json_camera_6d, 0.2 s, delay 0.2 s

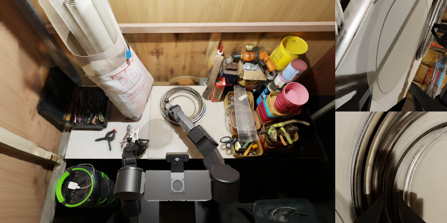R 20 13 1464, -18 13 97, 86 -46 22, 14. L -144 222 1346, 65 -24 72, 29 -79 -53, 51. Camera 1330, -1 -46 -89
{"right": {"position": [0.020, 0.013, 1.464], "rotation": [-0.474, -0.880, 0.030, 0.861, -0.456, 0.224], "gripper": 0.014}, "left": {"position": [-0.144, 0.222, 1.346], "rotation": [-0.699, -0.557, 0.448, 0.293, -0.795, -0.532], "gripper": 0.051}}

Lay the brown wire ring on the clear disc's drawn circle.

{"right": {"position": [0.024, 0.013, 1.465], "rotation": [-0.466, -0.884, 0.033, 0.866, -0.449, 0.222], "gripper": 0.005}, "left": {"position": [-0.144, 0.222, 1.346], "rotation": [-0.699, -0.557, 0.448, 0.293, -0.795, -0.532], "gripper": 0.051}}
